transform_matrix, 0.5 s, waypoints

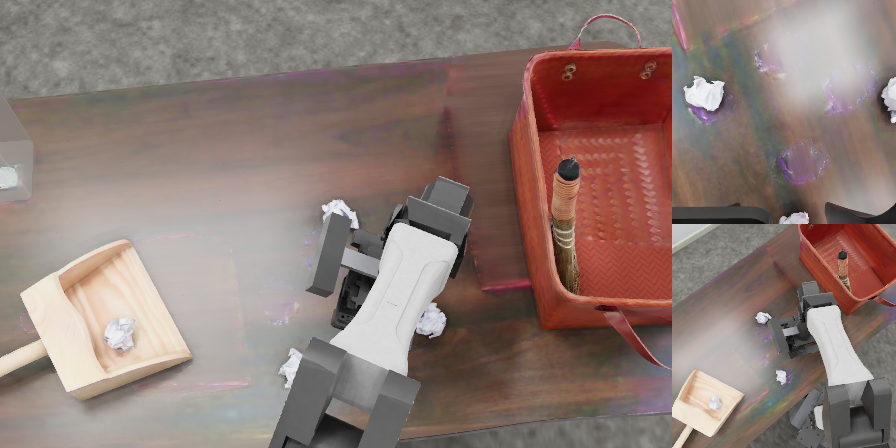R 184 -182 69, 20 27 -94, 79 -62 -1, 74. Camera -55 8 1050, 36 -16 -92, -41 -91 0
matrix: 0.584 0.787 0.197 0.184 0.738 -0.616 0.274 -0.182 0.338 -0.015 -0.941 0.069; gripper: 0.074

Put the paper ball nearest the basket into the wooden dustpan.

matrix: 0.660 0.726 0.193 0.155 0.694 -0.688 0.212 -0.247 0.287 -0.006 -0.958 0.078
